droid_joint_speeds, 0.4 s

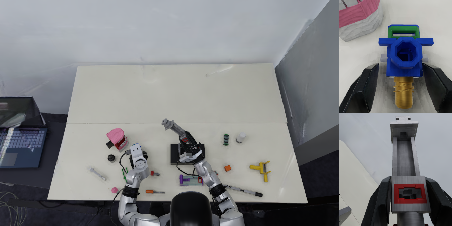R joints -24 -9 23 7 -35 -14 -11, 369 0 178, 79 52 34, 11 -66 75, 34. L joints -21 34 -6 -9 -71 52 57, 336 220 19, 67 22 -71, 32 -95 1, 53. Camera -9 57 1138, 45 0 -89, -2 -100 -1

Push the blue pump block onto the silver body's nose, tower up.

[0.00, 0.00, 0.00, 0.00, 0.00, 0.00, 0.00, 1.00, -0.01, 0.00, -0.02, 0.04, 0.04, -0.03, -0.04, 0.34]
